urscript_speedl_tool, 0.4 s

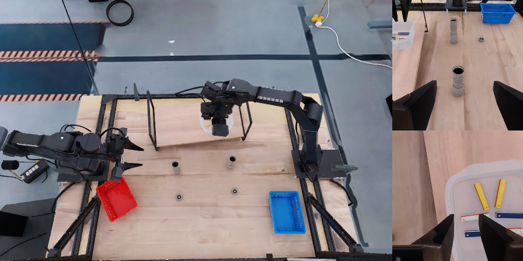R 71 871 470, -23 97 2, 1 -2 100, 22. L -212 801 287, 89 46 2, 2 1 -100, 53. Camera 1005, -1 90 44, 100 1 0

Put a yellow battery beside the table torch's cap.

speedl(in_tool([-0.006, 0.100, 0.020, -0.08, 0.08, 0.33]), a=5) # right
rq_move(187) # right
speedl(in_tool([0.000, 0.000, 0.000, 0.00, 0.00, 0.00]), a=5) # left
rq_move(83) # left
